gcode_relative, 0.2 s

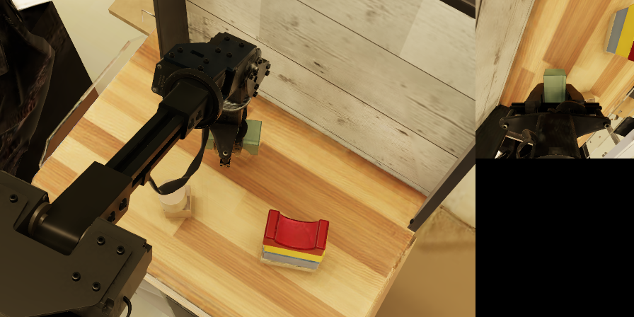R 329 46 74, -1 0 -100, -90 -44 1, 28. Camera 84 -123 771, 30 20 -93, 55 -84 0

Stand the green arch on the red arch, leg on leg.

G91 G1 X-18.9 Y-33.6 Z39.7 A0.2 B0.0 C-0.8 S0.0
